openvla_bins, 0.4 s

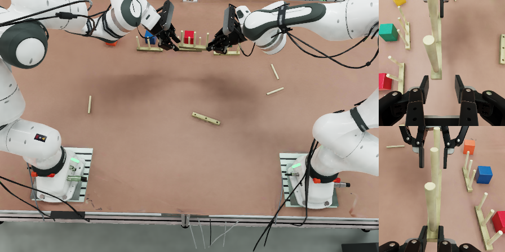R 88 -341 1209, -74 19 64, 12 -91 41, 17. L -55 -350 1208, 60 39 70, -13 91 -40, 42. Camera 1169, 2 -40 -91

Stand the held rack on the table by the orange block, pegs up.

128 128 128 128 128 128 0 128 128 128 128 128 128 124
